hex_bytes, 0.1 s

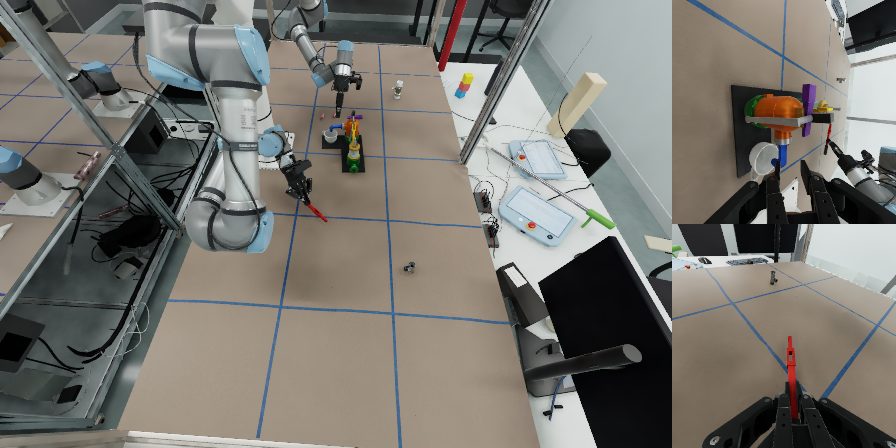R -110 952 759, 39 76 -51, -70 -12 -71, 12. L 22 862 1235, -10 70 -71, 1 -71 -70, 33. Camera 1009, 1 83 56, 100 -1 0

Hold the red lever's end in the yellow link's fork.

83E7517CE81A7A9768FFE8008008008008008009E8
